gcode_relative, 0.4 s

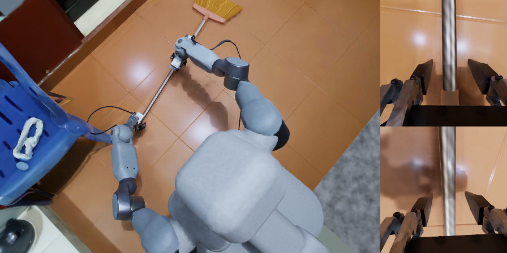R 573 -406 25, 24 1 -97, 96 17 24, 52. L 501 -1 20, 18 -39 -90, -98 -17 -12, 54. Camera 97 23 1435, 11 -13 -99, -76 -65 0

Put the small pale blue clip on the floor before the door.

T1 G91 G1 X-7.3 Y-1.3 Z28.5 A0.0 B0.0 C0.0 S54.2
T2 G91 G1 X-4.5 Y10.3 Z24.3 A2.8 B-0.8 C-5.3 S54.1
